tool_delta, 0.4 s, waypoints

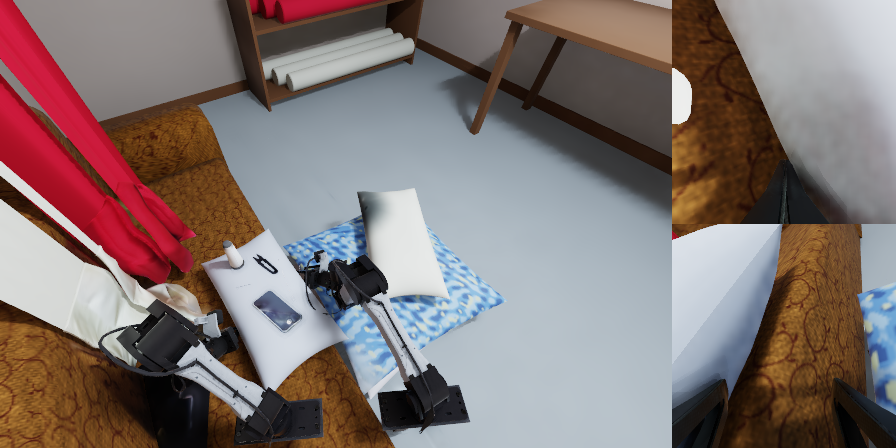R -152 997 564, -87 21 44, 46 63 62, 72. L -345 964 330, 24 65 72, 88 -47 13, 0. Camera 1012, -2 78 62, 100 2 0

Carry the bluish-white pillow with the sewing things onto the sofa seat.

R451521492497494502501 L476518500492496490500
